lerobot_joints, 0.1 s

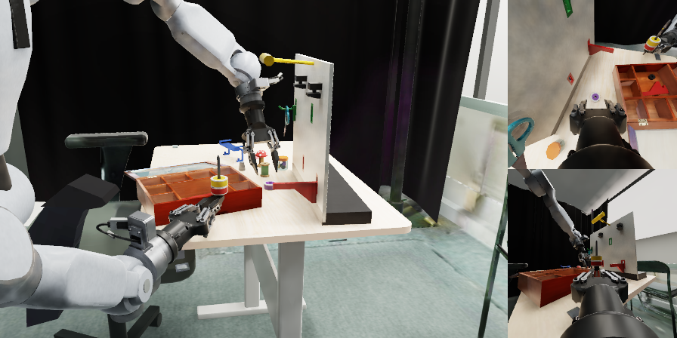R joints -39 68 -55 74 24 44 17, 411 151 64, 63 75 20, 76 -65 0, 16. L joints 147 44 -59 -50 -72 -18 53, 559 390 46, 14 -48 -87, -96 -27 0, 57. Camera 350 -734 406, 15 94 -30, 99 -15 0
{"right_j1.pos": -39.1, "right_j2.pos": 67.6, "right_j3.pos": -54.8, "right_j4.pos": 73.5, "right_j5.pos": 24.0, "right_j6.pos": 44.2, "right_j7.pos": 17.4, "right_grip.pos": 18, "left_j1.pos": 147.4, "left_j2.pos": 43.9, "left_j3.pos": -59.2, "left_j4.pos": -49.8, "left_j5.pos": -71.8, "left_j6.pos": -17.6, "left_j7.pos": 52.9, "left_grip.pos": 63}

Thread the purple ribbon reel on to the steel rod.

{"right_j1.pos": -39.1, "right_j2.pos": 67.6, "right_j3.pos": -54.8, "right_j4.pos": 73.5, "right_j5.pos": 24.0, "right_j6.pos": 44.2, "right_j7.pos": 17.4, "right_grip.pos": 0, "left_j1.pos": 147.5, "left_j2.pos": 44.0, "left_j3.pos": -59.3, "left_j4.pos": -49.8, "left_j5.pos": -71.8, "left_j6.pos": -17.7, "left_j7.pos": 52.7, "left_grip.pos": 64}
